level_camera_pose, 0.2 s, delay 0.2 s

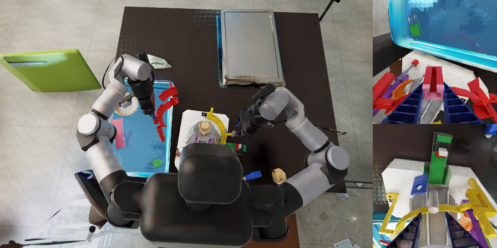R 217 1095 383, -26 97 -2, 2 -2 -100, 37. L -153 1072 448, 12 95 -30, -9 31 94, 28. Camera 1341, -1 94 35, 100 1 0
R554774346474597498502498400037 L462768362512595470491531594028

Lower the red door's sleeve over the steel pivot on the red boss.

R555772346474597498502499400038 L474761358496597475498525597000
